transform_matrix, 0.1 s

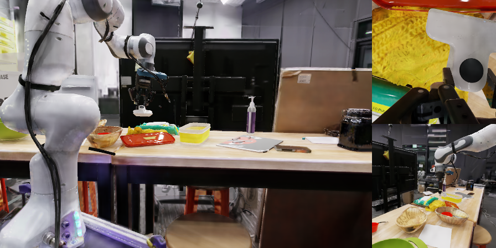R 544 121 145, -10 4 -99, -83 55 10, 33. Camera -390 -577 229, 89 43 -14, 44 -90 2
matrix: -0.556 -0.825 -0.100 0.544 -0.831 0.555 0.040 0.121 0.023 0.105 -0.994 0.145; gripper: 0.033

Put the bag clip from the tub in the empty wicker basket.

matrix: -0.673 -0.738 -0.057 0.531 -0.740 0.671 0.046 0.166 0.004 0.073 -0.997 0.146; gripper: 0.000
